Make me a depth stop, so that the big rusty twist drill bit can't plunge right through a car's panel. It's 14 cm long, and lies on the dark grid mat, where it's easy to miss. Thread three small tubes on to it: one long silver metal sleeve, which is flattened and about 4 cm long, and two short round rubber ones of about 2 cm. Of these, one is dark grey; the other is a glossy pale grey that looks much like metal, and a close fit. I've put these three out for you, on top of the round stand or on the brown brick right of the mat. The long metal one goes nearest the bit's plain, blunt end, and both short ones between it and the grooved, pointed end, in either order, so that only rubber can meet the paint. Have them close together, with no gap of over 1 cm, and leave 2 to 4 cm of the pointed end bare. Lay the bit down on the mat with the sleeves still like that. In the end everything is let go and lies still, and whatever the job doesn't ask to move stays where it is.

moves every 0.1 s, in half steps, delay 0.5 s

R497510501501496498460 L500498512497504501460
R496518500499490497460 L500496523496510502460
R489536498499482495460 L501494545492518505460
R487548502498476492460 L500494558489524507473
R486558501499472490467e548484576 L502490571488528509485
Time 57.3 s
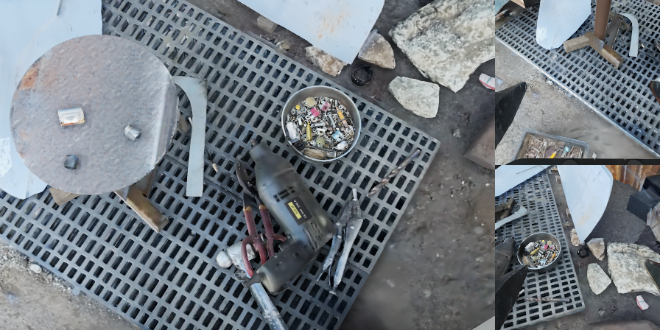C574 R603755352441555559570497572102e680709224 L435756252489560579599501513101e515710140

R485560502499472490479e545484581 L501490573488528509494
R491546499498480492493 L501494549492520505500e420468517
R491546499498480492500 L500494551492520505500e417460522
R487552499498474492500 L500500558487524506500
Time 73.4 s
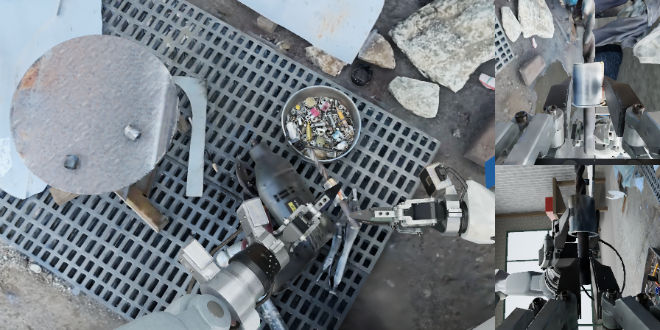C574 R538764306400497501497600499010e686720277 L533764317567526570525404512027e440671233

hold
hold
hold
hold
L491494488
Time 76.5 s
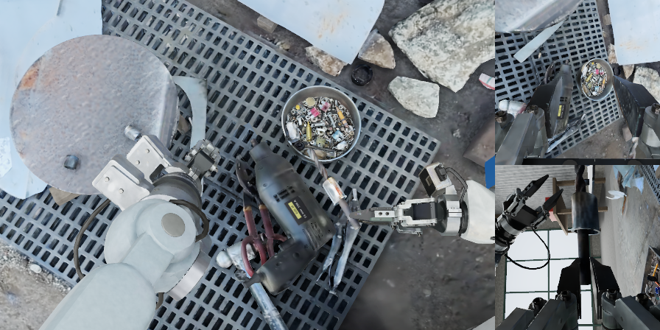C574 R538764306400497501497600499010e686720277 L479749328504583556564455562045e443639217

L468520523490492517500
L472516516492492514500e500532535
L472516511493492512500e493546524
L483518513495494509500
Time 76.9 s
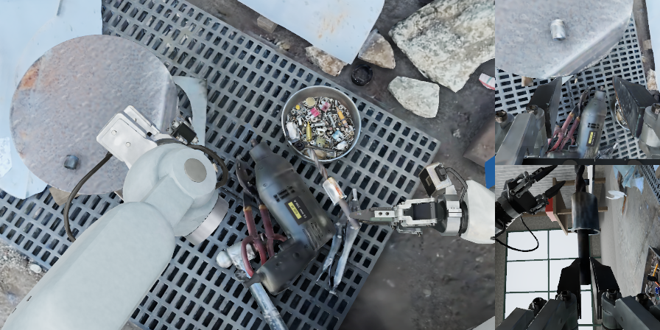C574 R538764306400497501497600499010e686720277 L467752332481588543565478573045e444638231

L485514514496496507500
L486510512496498507500e494536513
L489506507499498506500e489544498
L495508504499496502500
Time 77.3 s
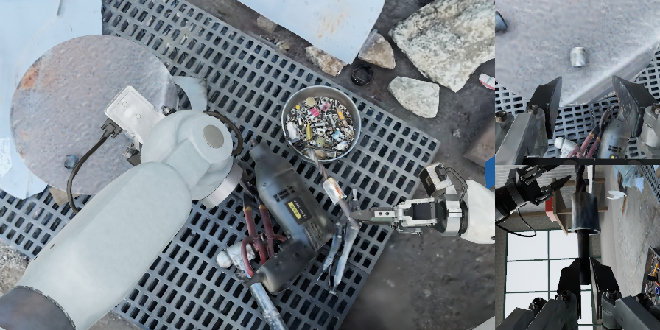C574 R538764306400497501497600499010e686720277 L461756335469588536563491577045e445642241

L495506504499498502500
L491506506498498503500e497528505
L490508505497498505500e495536504
L492510505498496503500
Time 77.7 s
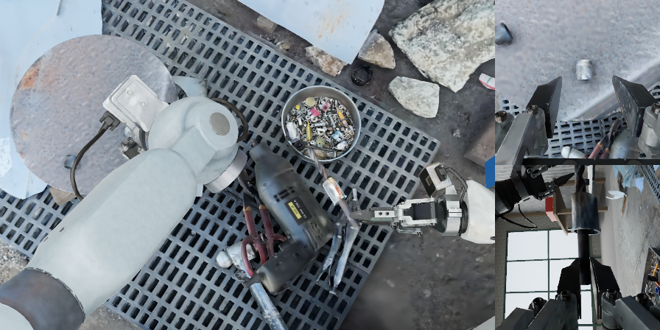C574 R538764306400497501497600499010e686720277 L458758337464587533562496578045e445648244

L494504506
L499500506
Le497514498
Le498514496
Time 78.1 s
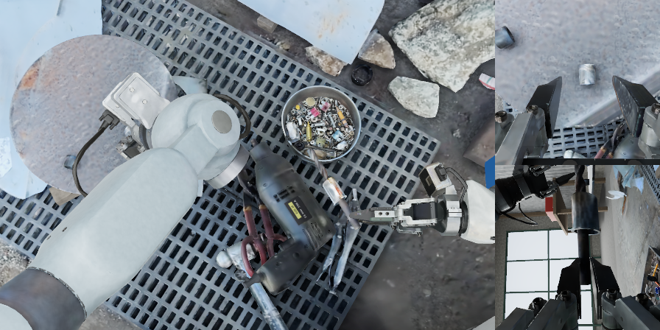C574 R538764306400497501497600499010e686720277 L456760337461587531561499579045e444652245

hold
hold
hold
hold
